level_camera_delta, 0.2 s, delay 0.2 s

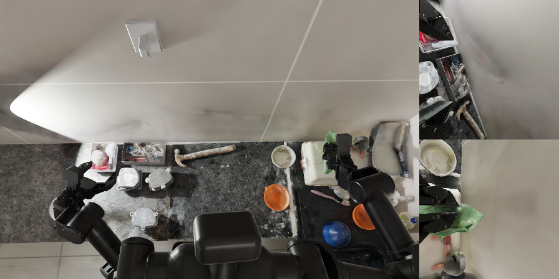R 501 1176 427, 12 72 69, 99 -15 -2, 9. L -424 1143 331, 29 58 76, 93 2 -37, 103. Camera 1434, -1 93 36, 100 1 0

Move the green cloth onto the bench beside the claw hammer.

R473445470516498501491
